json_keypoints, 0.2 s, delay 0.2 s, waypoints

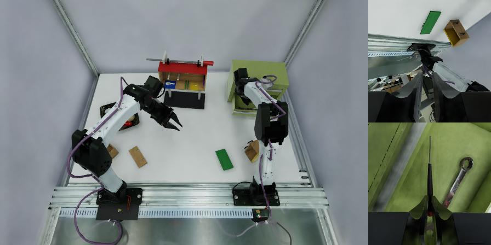R 485 -342 84, 33 -63 -70, -92 -38 -10, 8. L 250 42 219, -2 -58 -82, 67 -61 42, 17. Camera -174 2 951, 51 1 -86, 1 -100 -1
{"right": {"points": [445.1, -266.1, 167.4, 497.7, -336.8, 84.9, 472.4, -347.2, 82.1]}, "left": {"points": [251.7, 111.4, 316.6, 261.9, 30.8, 226.4, 237.2, 53.4, 211.0]}}

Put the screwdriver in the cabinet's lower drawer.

{"right": {"points": [443.5, -266.3, 150.9, 493.1, -338.1, 68.0, 474.8, -345.9, 66.1]}, "left": {"points": [252.1, 111.6, 316.8, 261.9, 31.0, 226.6, 237.6, 53.1, 211.5]}}
